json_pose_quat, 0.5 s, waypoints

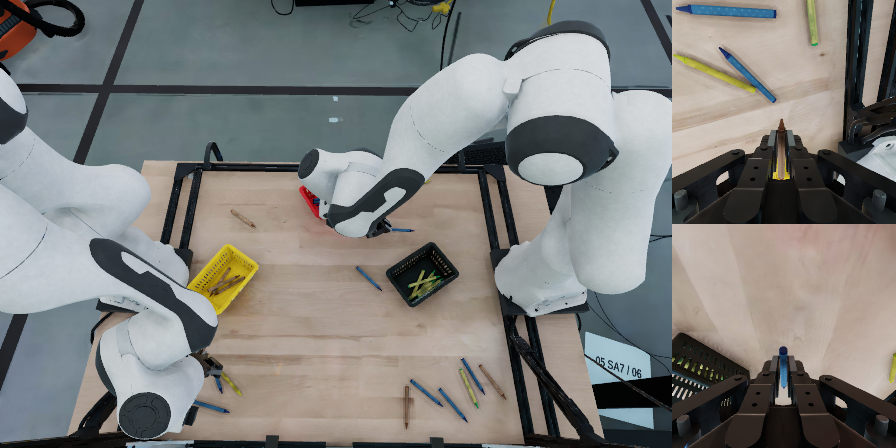R 141 -118 69, -4 -57 -82, 100 -4 -2, 7. L -197 316 98, 36 12 -93, 20 96 20, 7. Camera -312 4 1016, 44 1 -90, 1 -100 -1
{"right": {"position": [0.141, -0.118, 0.069], "rotation": [0.200, 0.686, 0.663, -0.224], "gripper": 0.007}, "left": {"position": [-0.197, 0.316, 0.098], "rotation": [0.176, 0.116, 0.974, 0.081], "gripper": 0.007}}

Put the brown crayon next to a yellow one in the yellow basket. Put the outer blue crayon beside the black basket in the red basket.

{"right": {"position": [0.212, 0.018, 0.119], "rotation": [0.159, 0.603, 0.759, -0.189], "gripper": 0.000}, "left": {"position": [-0.050, 0.270, 0.124], "rotation": [0.061, 0.296, 0.921, 0.246], "gripper": 0.000}}
